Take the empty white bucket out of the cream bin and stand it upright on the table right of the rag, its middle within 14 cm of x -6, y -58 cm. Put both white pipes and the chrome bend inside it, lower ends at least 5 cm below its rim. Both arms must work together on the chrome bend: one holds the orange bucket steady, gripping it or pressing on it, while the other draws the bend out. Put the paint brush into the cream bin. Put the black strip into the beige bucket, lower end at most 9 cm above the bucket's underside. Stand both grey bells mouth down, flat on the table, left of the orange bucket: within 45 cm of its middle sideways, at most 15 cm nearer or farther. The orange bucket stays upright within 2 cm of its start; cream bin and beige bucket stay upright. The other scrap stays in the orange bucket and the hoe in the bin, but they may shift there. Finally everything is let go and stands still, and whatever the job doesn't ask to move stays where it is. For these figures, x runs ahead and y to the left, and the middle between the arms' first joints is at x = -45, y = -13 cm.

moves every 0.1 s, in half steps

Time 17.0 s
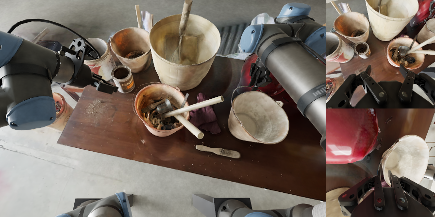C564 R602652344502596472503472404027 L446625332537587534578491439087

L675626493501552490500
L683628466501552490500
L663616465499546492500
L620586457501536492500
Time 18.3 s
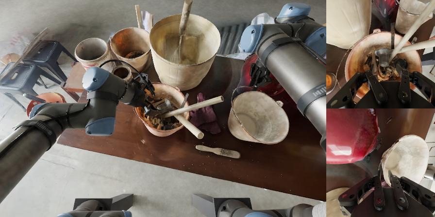C564 R602652344502596472503472404027 L490657324553584513544486411064

L516528504497502508490
L516526504497502506500
L516526504497500506500
L513526506
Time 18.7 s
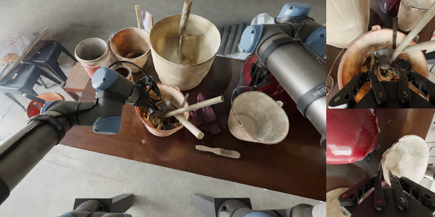C564 R602652344502596472503472404027 L493662324550586511544486411059

L516526504
L515528506
L516528502
L510522501
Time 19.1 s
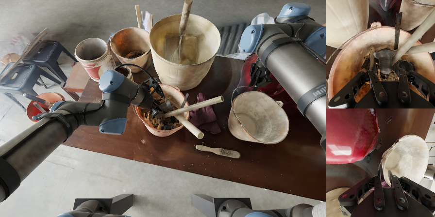C564 R602652344502596472503472404027 L495667325550586511544486411059

L506514501
L502508500500500500460
L502506498500500500460
L500504498500500500460
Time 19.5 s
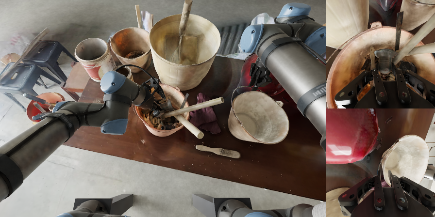C564 R602652344502596472503472404027 L496667326550586512544487411042

L501504496498500502460
L501504496498500502460
L501504496498500502460
L501502496
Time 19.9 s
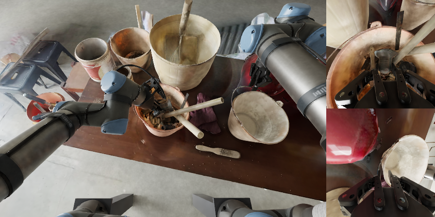C564 R602652344502596472503472404027 L496667326549586512544487411041

L501502496
L501504496
L500504498
L493496503
L487488506
L487480508
L491474507
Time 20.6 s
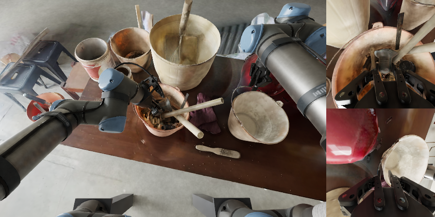C564 R602652344502596472503472404027 L494665326549586511544486411041

L495470505
L495470503
L497468504
L497470504
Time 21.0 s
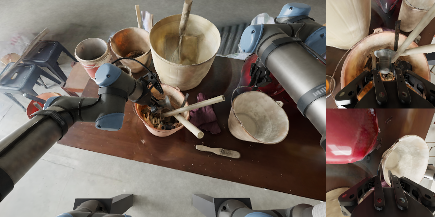C564 R602652344502596472503472404027 L493660327549586511544486411041

L497468504
L495470503
L497480504
L497490504
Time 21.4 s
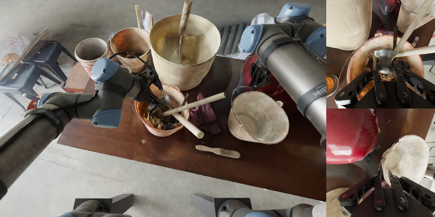C564 R602652344502596472503472404027 L493656327549586511544486411041

L500498502
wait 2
L492492503498496500490
L471476508492486503490
L438454511481470507490
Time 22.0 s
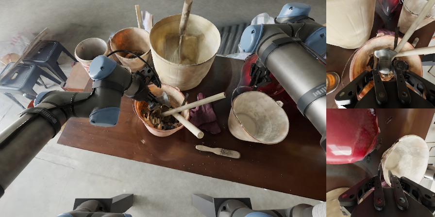C564 R602652344502596472503472404027 L491655327549587511546485413041

L409430511474456510490
L389414502468446511490
L383402487468442513490
L387400473468442513490
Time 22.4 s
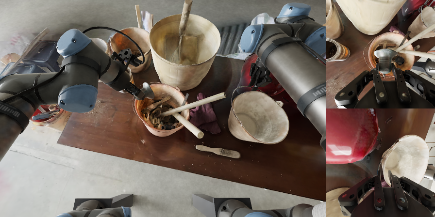C564 R602652344502596472503472404027 L473640328540592507572474435041

L400408463472446514490
L422426464476456511490
L449452472485472506490
L477476489493488503490
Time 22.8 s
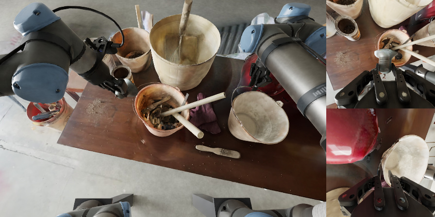C564 R602652344502596472503472404027 L457626322531595503589472464041

L494494497
hold
hold
hold
L490518499494496501490
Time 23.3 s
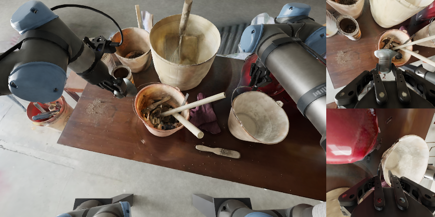C564 R602652344502596472503472404027 L457625322531595503589472465041

L468564497475488504490
L437624491448474511490
L411672475424464519490
L396692452411460527490
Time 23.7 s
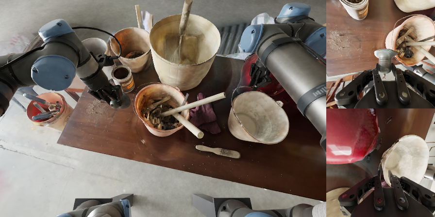C564 R602652344502596472503472404027 L445648319525594475595472490041

L393692430407464531490
L397674414409470531490
L412644412419478529490
L432606423434486525490
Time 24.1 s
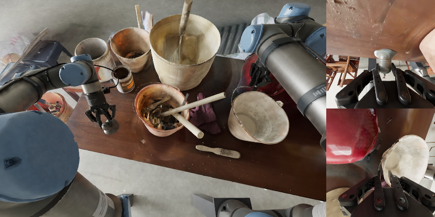C564 R602652344502596472503472404027 L428679304517571432598493518041

L457564449457492516490
L481526477481498507490
L495506493
hold
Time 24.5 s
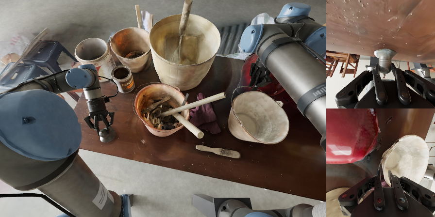C564 R602652344502596472503472404027 L424684299515562423598501520041

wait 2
L500506500
L500512500
L500518500
L500520500
L500518500
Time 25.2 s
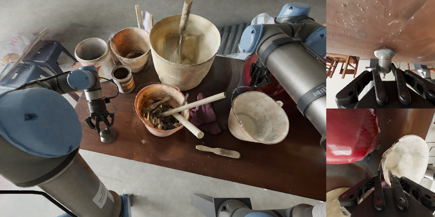C564 R602652344502596472503472404027 L424687299515562423598501520041

L500516500
L500508498500500500525
L500506498500500500525
L500502498500500500526
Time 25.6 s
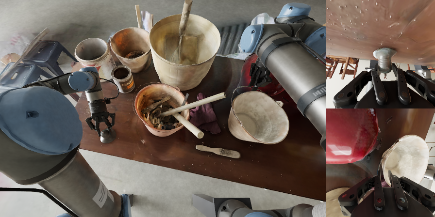C564 R602652344502596472503472404027 L424689299515562423598501520053

L500500500500500500519
L500500500500500500507
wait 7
L500488502
L499476506
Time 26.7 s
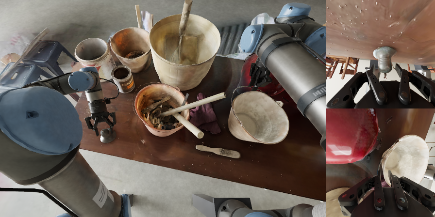C564 R602652344502596472503472404027 L424688299515562423598501520066

L499468508
L499468508
L499468508
L499466510
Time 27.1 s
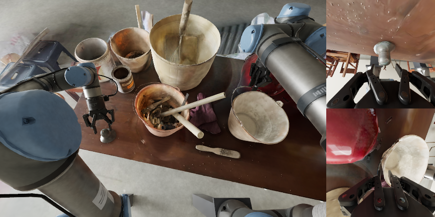C564 R602652344502596472503472404027 L424682300515562423598501520066

L499466510
L499466508
L499478506
L500490502
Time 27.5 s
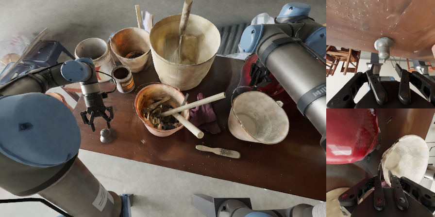C564 R602652344502596472503472404027 L423677301515562423598501520066

hold
hold
R485494504502496498500
R442480512509488495500
R384462521520478491500
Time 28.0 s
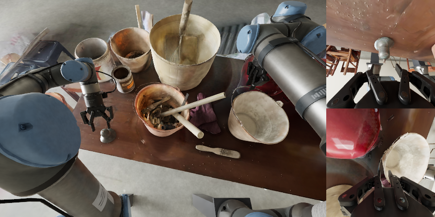C564 R596650345505597475507475403027 L423677301515562423598501520066

R329444523532470489500
R293432516540464490500
R276424500544462492500
R280422482543464498500
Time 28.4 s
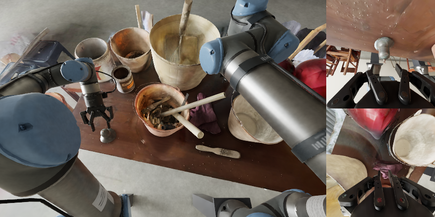C564 R564639348513599498525495403027 L423677301515562423598501520066

R303428467538468502500
R346442463532476505500
R401464471520484503500
R458484486510494501500
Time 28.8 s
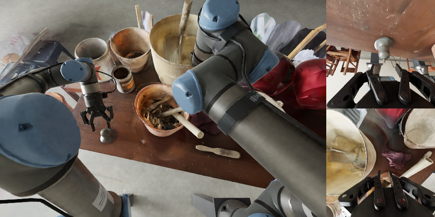C564 R533628342510597521541516410027 L424677301515562423598501520066

R490496497
hold
hold
hold
R453538503498494502500
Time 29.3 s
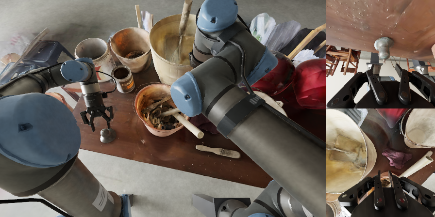C564 R532628342510597522541516410027 L424677301515562423598501520066

R351626494493484503500
R262706469487474504500
R327656469490482503500
R388608467494488501500
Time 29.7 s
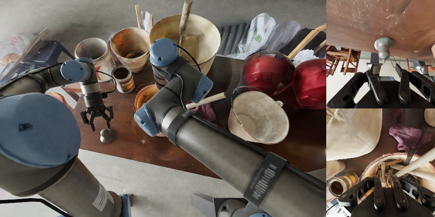C564 R501655338505598518551513415027 L424677301515562423598501520066

R460542486
R468534487
hold
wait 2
R502510502
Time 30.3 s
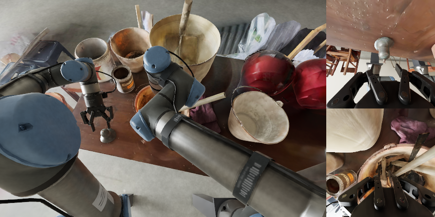C564 R496659336505598517553512416027 L424677301515562423598501520066

R502520502
R501528504
R499530504
R501530506500500498500
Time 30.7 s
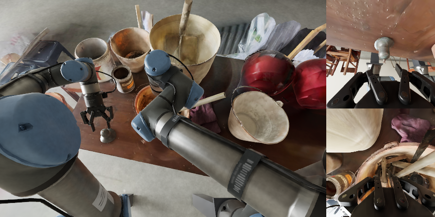C564 R496664337505598517553512416027 L424677301515562423598501520066

R501528506
R503528507
R501528504
R501528504
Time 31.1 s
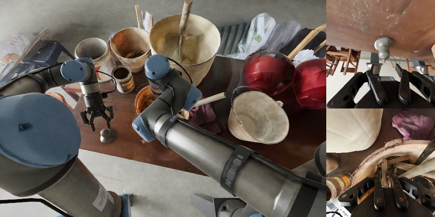C564 R496669338506598517553512416027 L424677301515562423598501520066

R501528506
R501522504
R502516502
R500506500500500500473
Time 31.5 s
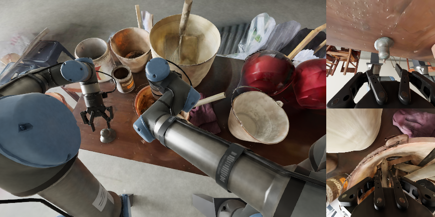C564 R497672338506598517553512416027 L424677301515562423598501520066

R500502502500500500473
R500500502500500500473
R500500502500500500482
R500500502502500500482
R500500502502500500482
